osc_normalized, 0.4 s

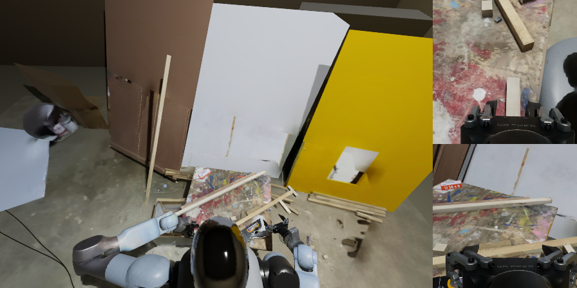R 302 -341 161, 80 20 -57, 25 -97 1, 103. L 276 106 19, 2 -50 -87, -100 -4 0, 52. Camera -49 10 1250, 66 -3 -75, -5 -100 0

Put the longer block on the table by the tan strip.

[0.000, 0.000, 0.000, 0.000, 0.000, 0.000, -1.00, 0.004, -0.004, -0.008, 0.000, 0.000, 0.000, 0.06]
